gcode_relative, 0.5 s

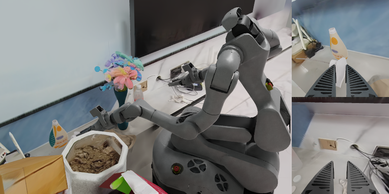R 380 -372 153, 81 -21 -54, -25 -97 0, 41. L 693 250 108, 80 15 -59, 3 -98 -21, 30. Camera -94 1233 1180, 31 -76 -56, -92 -38 0

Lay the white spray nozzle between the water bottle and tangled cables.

T1 G91 G1 X0.0 Y0.0 Z0.0 A0.0 B0.0 C0.0 S42.4
T2 G91 G1 X-44.1 Y-46.2 Z21.8 A0.6 B-2.8 C-12.5 S24.7
